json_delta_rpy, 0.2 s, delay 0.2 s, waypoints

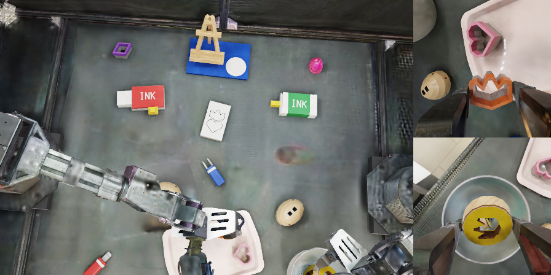R -195 -242 151, -33 38 -87, 75 66 1, 52. L -116 -39 77, -15 -52 -84, -11 85 -51, 44. Camera -149 16 1015, 25 1 -97, 7 -100 1

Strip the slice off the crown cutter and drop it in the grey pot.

{"right": {"position": {"x": -0.1, "y": 0.7, "z": -0.6}, "rotation": {"roll": 0.4, "pitch": 0.0, "yaw": -0.6}, "grip": 0.18}, "left": {"position": {"x": -52.9, "y": 41.1, "z": -3.3}, "rotation": {"roll": 16.7, "pitch": 4.9, "yaw": 4.0}, "grip": 0.00}}
